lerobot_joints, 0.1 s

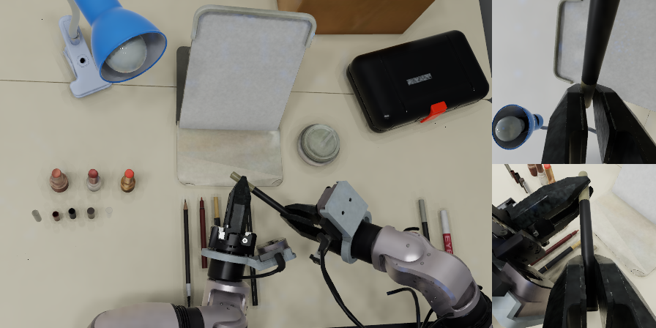R joints -43 -51 18 -23 65 62 10, 303 -35 136, 42 70 -58, 83 -55 -6, 9. L joints -56 26 -87 -8 -9 68 68, 343 31 133, 96 -16 24, 22 -12 -97, 9. Camera 142 206 874, 29 -23 -93, -2 -97 23
{"right_j1.pos": -42.7, "right_j2.pos": -50.7, "right_j3.pos": 18.3, "right_j4.pos": -22.7, "right_j5.pos": 64.7, "right_j6.pos": 62.1, "right_j7.pos": 10.1, "right_grip.pos": 11, "left_j1.pos": -55.8, "left_j2.pos": 25.5, "left_j3.pos": -86.9, "left_j4.pos": -8.5, "left_j5.pos": -9.3, "left_j6.pos": 68.3, "left_j7.pos": 68.1, "left_grip.pos": 11}

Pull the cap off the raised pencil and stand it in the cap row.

{"right_j1.pos": -39.9, "right_j2.pos": -53.9, "right_j3.pos": 16.4, "right_j4.pos": -24.6, "right_j5.pos": 65.6, "right_j6.pos": 61.6, "right_j7.pos": 12.3, "right_grip.pos": 0, "left_j1.pos": -57.0, "left_j2.pos": 29.8, "left_j3.pos": -87.0, "left_j4.pos": -7.6, "left_j5.pos": -9.4, "left_j6.pos": 64.4, "left_j7.pos": 66.3, "left_grip.pos": 0}
